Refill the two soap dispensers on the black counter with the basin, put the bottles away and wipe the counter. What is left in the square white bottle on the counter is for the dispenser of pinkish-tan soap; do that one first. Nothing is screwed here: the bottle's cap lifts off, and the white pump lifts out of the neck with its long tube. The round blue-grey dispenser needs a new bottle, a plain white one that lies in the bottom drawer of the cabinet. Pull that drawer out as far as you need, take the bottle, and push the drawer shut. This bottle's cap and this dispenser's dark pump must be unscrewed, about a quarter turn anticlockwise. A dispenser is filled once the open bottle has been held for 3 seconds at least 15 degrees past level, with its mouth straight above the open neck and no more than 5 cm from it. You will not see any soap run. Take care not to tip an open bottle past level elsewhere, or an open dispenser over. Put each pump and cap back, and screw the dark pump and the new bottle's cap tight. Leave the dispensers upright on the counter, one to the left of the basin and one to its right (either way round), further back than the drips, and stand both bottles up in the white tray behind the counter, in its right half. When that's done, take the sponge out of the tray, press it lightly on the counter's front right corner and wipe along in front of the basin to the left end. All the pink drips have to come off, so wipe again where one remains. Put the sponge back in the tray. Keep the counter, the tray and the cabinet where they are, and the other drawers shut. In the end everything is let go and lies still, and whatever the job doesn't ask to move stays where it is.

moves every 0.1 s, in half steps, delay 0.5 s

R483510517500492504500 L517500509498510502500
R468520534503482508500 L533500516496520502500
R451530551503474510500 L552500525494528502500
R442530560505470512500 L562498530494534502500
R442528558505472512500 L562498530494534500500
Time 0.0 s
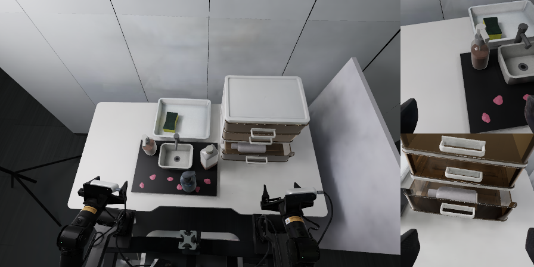C563 R564696297502549587599490503100 L413700305514552584598503482100

R440526558507472512500 L564500530494534500500
R436526558507472510500 L566500532494536500500
R443522552507476510500 L562500530494532502500
R441522550508478507500 L568500532494536500500
R439524550509478509500 L576498535494538502500
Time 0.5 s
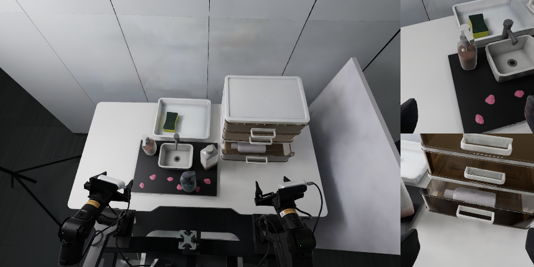C563 R557702304488549586599496516100 L419700308523556580595505469100

R452516539508484505500 L562492528496532500500
R454514535508486505500 L566490530498532500491
R450516537508488505500 L574490531496536500491
R460514529506490504500 L562492528498530498495
R458512529508492503500 L568492530498530498492
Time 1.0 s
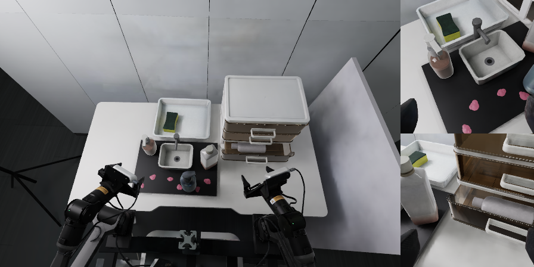C563 R545709314469546583594502534100 L431702314539562568585505447100

R454514529508492503500 L574492531498534500492
R459514525506494504500 L566492530498528500495
R459512525508496503500 L570494532498530500491
R455514525508496501500 L576496531496534500492
R461512521508496501500 L568496528496530500500
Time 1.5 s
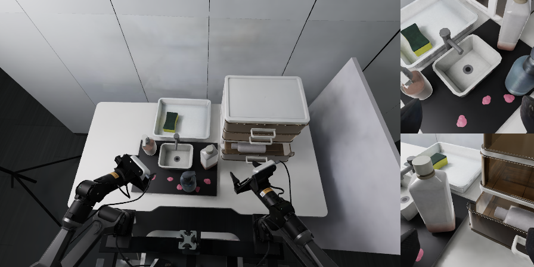C563 R535714320458543580589504545100 L443702319551566555570505428090

R457512521508496501500 L574498527498532500491
R451516521508496501500 L580502527496534500491
R455514517508496501500 L572500523496530500495
R455510519510498503500 L574500523496532500491
R453508521512500505500 L579504521494536500492
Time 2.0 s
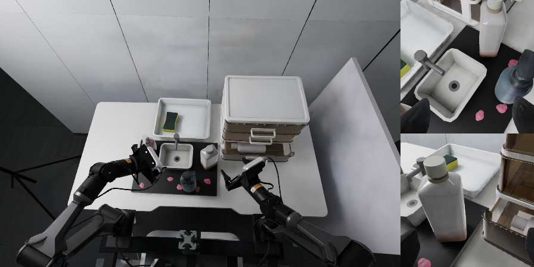C563 R526718324453541578587505550100 L456703325560570540552504415077

R457502521512502505500 L571504516494534498500
R463498518512502505500 L573506515496536498500
R469496516510502503500 L575506515496536498500
R475498514508502503500 L569504514494534498500
R483494511506502504500 L563504510494530496500
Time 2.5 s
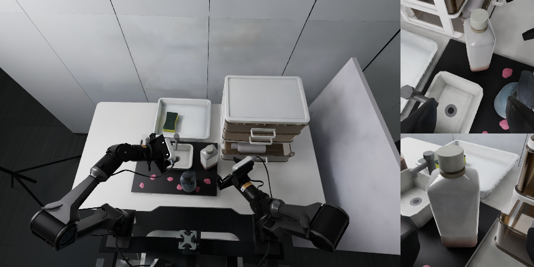C563 R517724327451540577585502553100 L470703332565572526533504406062

R489492509504502504500 L555504507494526496500
R493490508 L550502503496524496500
R494490506 L544502501496520496500
R494492506 L538500498496518496500
R494492506 L532500496494516498500
